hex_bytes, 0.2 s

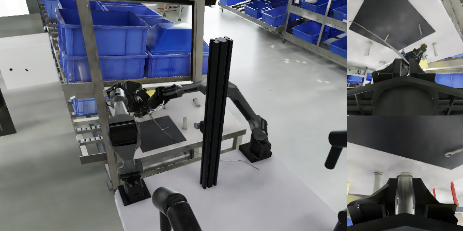R -167 833 1240, -50 76 42, -65 -1 -76, 19. L -158 703 1068, 24 77 59, -93 1 36, 15. Camera 870, 0 56 83, 100 0 0

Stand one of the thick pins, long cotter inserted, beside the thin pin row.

82E7FE838800800800FFF800800800800800800CF5
